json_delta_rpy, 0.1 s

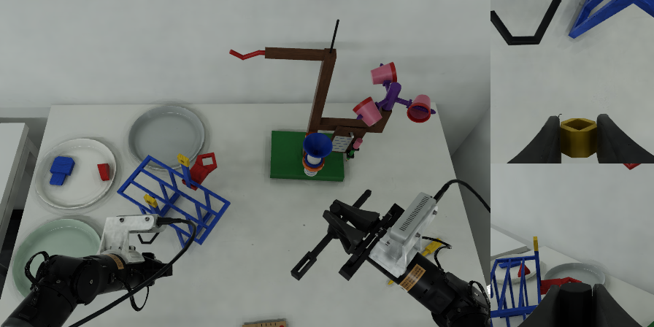R 263 -139 271, 69 73 -2, 73 -69 -3, 16. L 220 176 131, 33 -28 -90, -8 -96 27, 19. Camera -12 5 912, 50 0 -87, 0 -100 0

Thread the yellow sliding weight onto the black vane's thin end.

{"right": {"position": {"x": -4.8, "y": 6.8, "z": -4.3}, "rotation": {"roll": -0.7, "pitch": -0.3, "yaw": 1.5}, "grip": 0.01}, "left": {"position": {"x": 4.0, "y": -12.0, "z": 9.6}, "rotation": {"roll": -2.5, "pitch": 0.5, "yaw": -0.3}, "grip": 0.06}}
